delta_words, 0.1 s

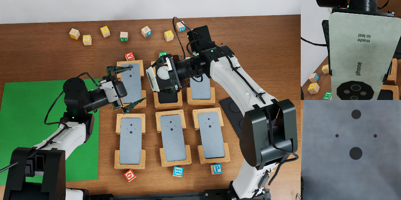R 16 723 353, -87 49 -7, 30 42 -86, 73. L -42 699 325, 91 6 42, 38 32 -87, 99. Camera 916, 0 93 36, 100 0 0

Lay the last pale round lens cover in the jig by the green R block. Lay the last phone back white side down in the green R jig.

R right 14 down 19 away 19 tipaway 17 ccw 3 tipright 12 close 11 L left 58 up 14 away 34 tipnear 8 ccw 14 tipleft 2 open 1
